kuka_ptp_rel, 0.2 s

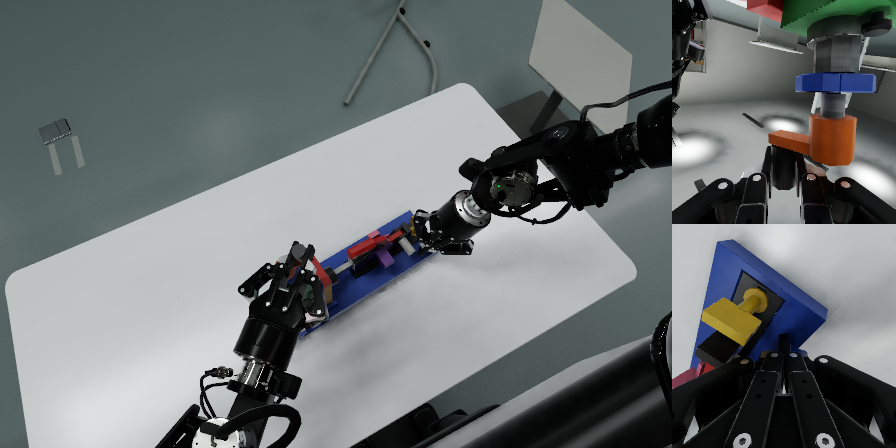R joints 87 -26 -35 81 28 4 -24, 369 -144 38, 11 34 -93, -77 -57 -30, 0. L joints -28 48 -20 -108 -64 -32 -5, 384 96 247, 70 -71 3, 71 69 -17, 20. Camera 136 167 847, 40 -20 -89, -45 -89 0

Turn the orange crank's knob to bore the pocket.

L: PTP_REL {A1 1.32, A2 0.08, A3 -0.95, A4 -0.49, A5 0.70, A6 0.22, A7 0.01}
L: GRIP(0.0)
